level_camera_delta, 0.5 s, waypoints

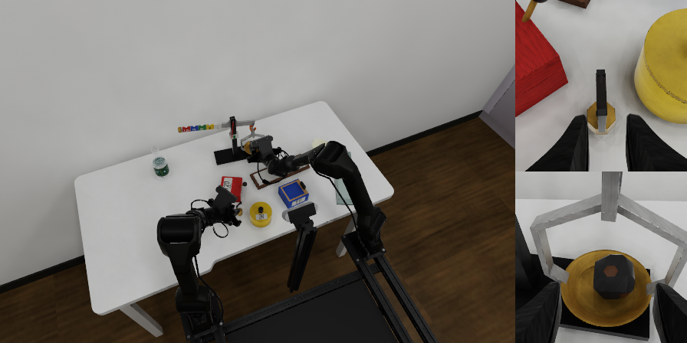R 0 1102 900, -34 47 81, 92 0 39, 50. L -84 1106 617, 48 69 55, 76 -1 -65, 21. Camera 1181, 0 81 58, 100 0 0

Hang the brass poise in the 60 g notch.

R500500500500500500499 L502508508500498501499
